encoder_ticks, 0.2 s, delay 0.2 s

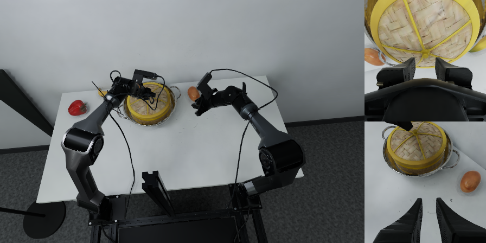R joints 13 86 -63 37 42 -58, 353 -121 212, 41 53 -74, 78 -63 -2, 19. L joints -23 108 -91 1 45 -3, 460 107 170, 47 -17 -87, 35 94 1, 33. Camera -142 -36 949, 49 -2 -87, -8 -100 -2
2201,3022,1327,2464,2525,1384,19,1789,3273,1007,2056,2564,2015,33

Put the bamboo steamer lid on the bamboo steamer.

2201,3022,1327,2464,2525,1384,19,1800,3126,1169,2024,2471,2068,34
